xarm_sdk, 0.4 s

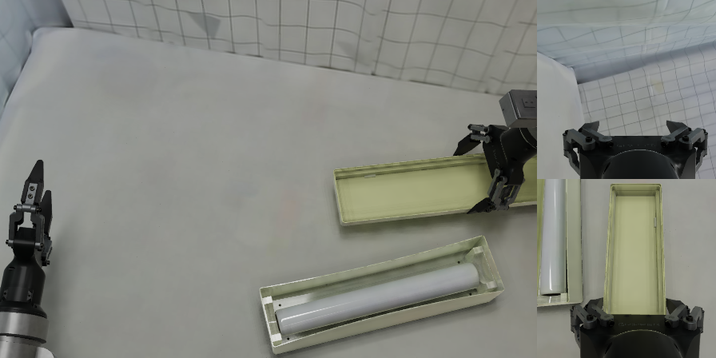R 510 -256 47, -11 33 -94, 95 31 -1, 90. L 357 312 197, 99 14 0, 3 -20 98, 101. Camera 67 -35 990, 39 7 -92, 18 -98 0
right.set_servo_cartesian([510.4, -255.7, 46.6, -179.7, -20.3, 108.0])
right.set_gripper_position(752)
left.set_servo_cartesian([356.5, 312.4, 197.4, 90.2, -11.5, 97.8])
left.set_gripper_position(841)

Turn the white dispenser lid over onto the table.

right.set_servo_cartesian([511.4, -259.2, 30.0, -179.7, -20.0, 108.2])
right.set_gripper_position(409)
left.set_servo_cartesian([356.5, 312.3, 197.3, 90.3, -11.5, 97.8])
left.set_gripper_position(850)
